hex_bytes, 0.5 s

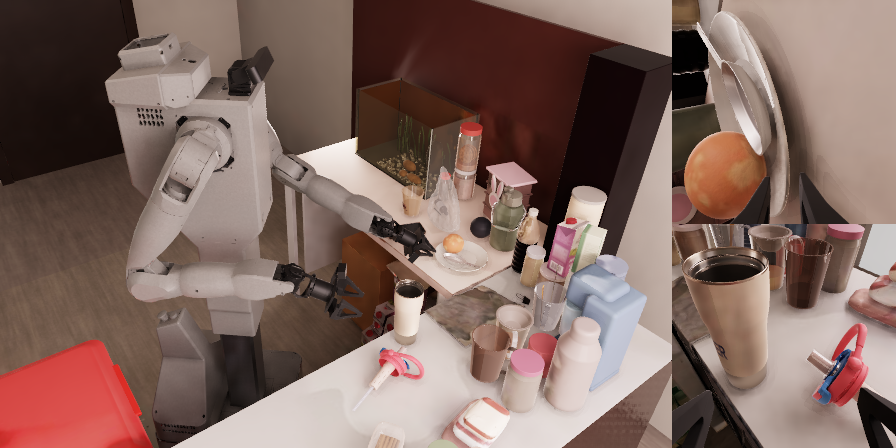R 66 1158 1284, 93 35 -11, -10 -4 -99, 89. L 352 1311 1734, 85 53 -3, -53 85 2, 18. Camera 1341, 0 56 83, 100 0 0

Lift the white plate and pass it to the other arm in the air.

8008008008008008000238017C28FA7FD7FB807FFF
